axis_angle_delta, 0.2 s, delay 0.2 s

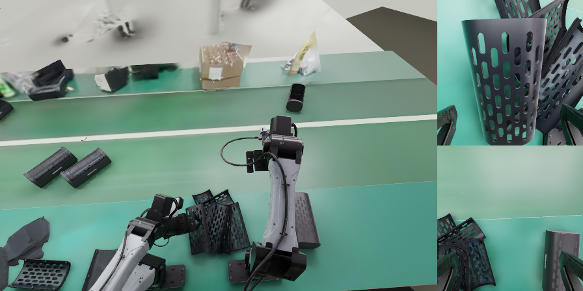R 273 -232 305, 43 -2 -90, -4 -100 0, 98. L 154 62 97, 27 -47 -84, 1 -87 49, 98. Camera -119 -62 896, 64 -2 -77, -6 -100 -3

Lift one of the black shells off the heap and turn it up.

left position: -0.3 -1.5 -2.7; rotation: 0.78 0.44 0.44 1.5
